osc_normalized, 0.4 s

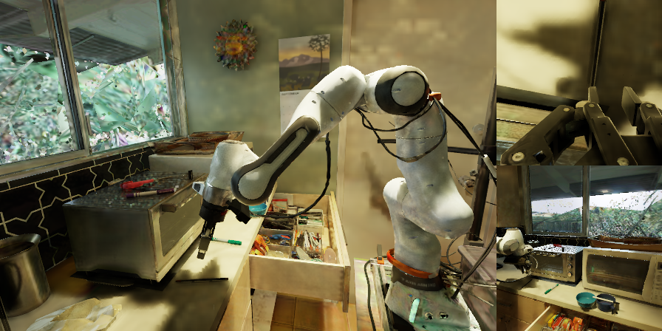R 589 203 103, 29 15 -94, -40 92 2, 31. Camera 203 765 517, 36 -90 -23, -93 -36 -4

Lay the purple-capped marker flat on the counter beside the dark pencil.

[0.034, -0.062, 0.581, 0.004, -0.003, 0.068, 0.30]
